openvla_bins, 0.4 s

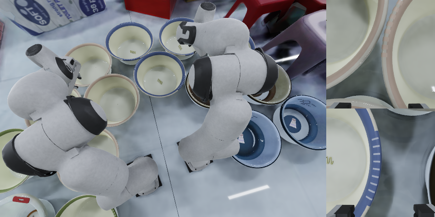R 196 -398 863, -3 24 97, 52 83 -19, 52. L -522 -160 795, 0 27 96, 14 -95 27, 52. Camera 926, 0 -28 -96

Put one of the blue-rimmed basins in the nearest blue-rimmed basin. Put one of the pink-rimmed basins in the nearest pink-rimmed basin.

132 119 138 128 132 142 172 118 122 137 128 126 117 171
